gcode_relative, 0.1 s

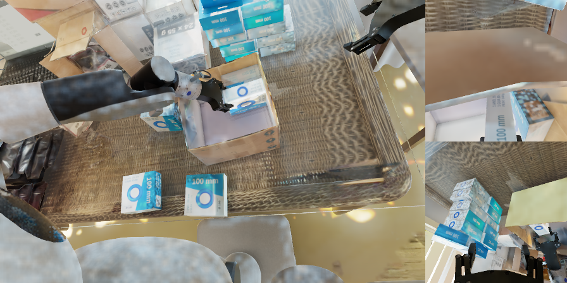R 470 -397 319, 47 44 -77, -83 51 -22, 69. L 480 -92 144, 26 -42 -87, 97 15 22, 45. Camera 107 -211 718, 37 25 -89, -2 -96 -28

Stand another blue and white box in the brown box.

T2 G91 G1 X0.2 Y-0.8 Z-2.6 A0.0 B0.0 C0.0 S0.0
